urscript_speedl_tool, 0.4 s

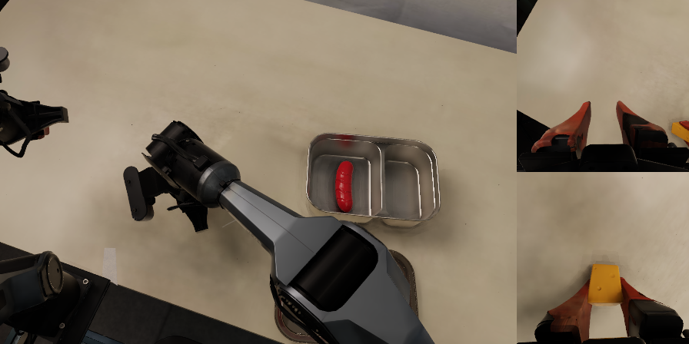R -112 691 294, -3 98 18, -27 -18 94, 33. L -351 566 344, -7 92 39, 99 1 15, 38. Camera 720, 0 90 43, 100 0 0

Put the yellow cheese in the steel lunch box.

speedl(in_tool([-0.115, 0.005, -0.131, -0.10, -0.02, 0.64]), a=5) # right
rq_move(255) # right
speedl(in_tool([0.000, 0.000, 0.000, 0.00, 0.00, 0.00]), a=5) # left
rq_move(159) # left
